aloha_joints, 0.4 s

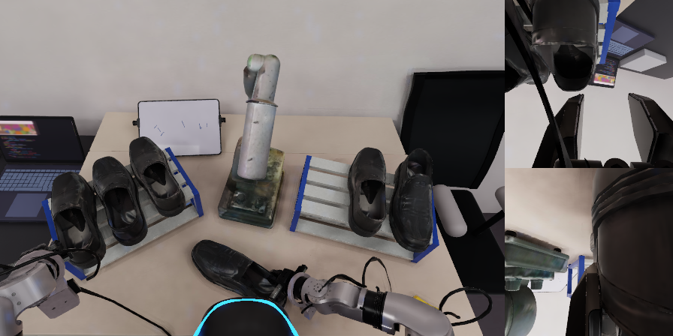R joints -66 -82 79 -40 -99 -17 13, 245 -64 77, 46 54 -70, -78 63 -3, 6. L joints -117 118 -76 7 35 -71 -65, 237 384 264, 60 43 -68, -55 84 5, 34. Camera 1 3 837, 61 -3 -79, -2 -100 2
[-2.037, 2.056, -1.319, 0.124, 0.618, -1.243, -1.134, 0.40, -1.156, -1.424, 1.384, -0.695, -1.729, -0.293, 0.232, 0.07]

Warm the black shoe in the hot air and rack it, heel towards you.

[-2.037, 2.056, -1.319, 0.124, 0.618, -1.243, -1.134, 0.40, -1.461, -1.623, 1.214, -0.645, -1.711, -0.452, -0.131, 0.00]
